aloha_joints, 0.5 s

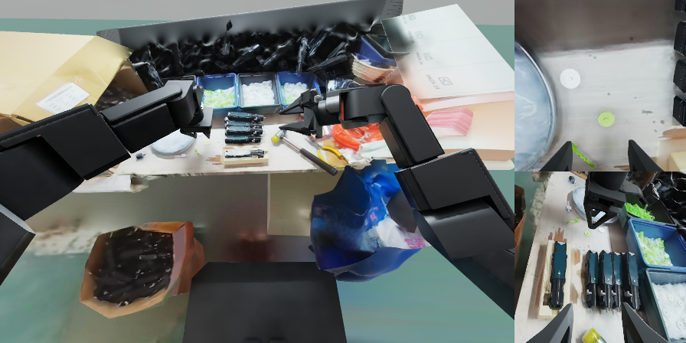R joints -34 21 24 -82 -4 69 9, 585 -43 156, 22 87 -44, 90 -2 43, 36. L joints 53 -29 -71 76 66 41 -73, 628 200 48, 11 0 -99, -2 -100 0, 39. Torso joints 116. Base. Camera 219 24 528, 50 0 -87, 0 -100 0
[0.929, -0.511, -1.233, 1.318, 1.155, 0.718, -1.278, 0.39, -0.597, 0.365, 0.413, -1.432, -0.066, 1.200, 0.156, 0.36, 0.116, 0.000, 0.000, 0.000]

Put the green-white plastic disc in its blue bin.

[0.932, -0.493, -1.278, 1.267, 1.209, 0.698, -1.225, 0.40, -0.597, 0.365, 0.413, -1.432, -0.066, 1.200, 0.156, 0.36, 0.116, 0.000, 0.000, 0.000]
